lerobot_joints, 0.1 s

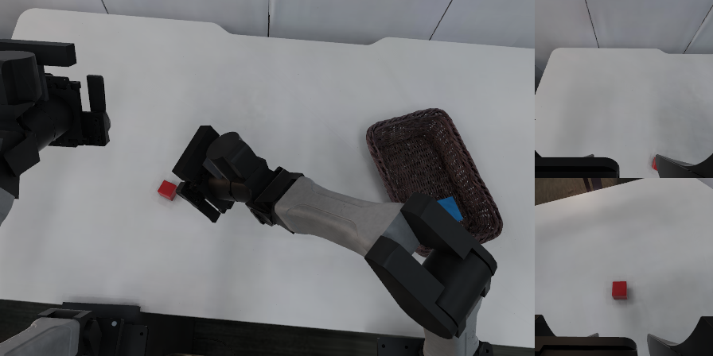R joints 53 117 71 5 -13 -7, 280 119 89, 26 72 -64, 92 -39 -6, 59. L joints -1 72 71 -43 -1 0, 331 301 252, 72 0 -70, -1 -100 -1, 74. Camera 21 1 877, 35 0 -94, 5 -100 2
{"right_j1.pos": 52.6, "right_j2.pos": 116.8, "right_j3.pos": 70.9, "right_j4.pos": 5.1, "right_j5.pos": -13.2, "right_j6.pos": -6.7, "right_grip.pos": 80, "left_j1.pos": -0.9, "left_j2.pos": 72.5, "left_j3.pos": 70.9, "left_j4.pos": -42.6, "left_j5.pos": -0.9, "left_j6.pos": 0.2, "left_grip.pos": 100}

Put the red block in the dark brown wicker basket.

{"right_j1.pos": 54.2, "right_j2.pos": 118.6, "right_j3.pos": 75.2, "right_j4.pos": 3.4, "right_j5.pos": -10.9, "right_j6.pos": -7.7, "right_grip.pos": 81, "left_j1.pos": -0.9, "left_j2.pos": 72.5, "left_j3.pos": 70.9, "left_j4.pos": -42.6, "left_j5.pos": -0.9, "left_j6.pos": 0.2, "left_grip.pos": 100}
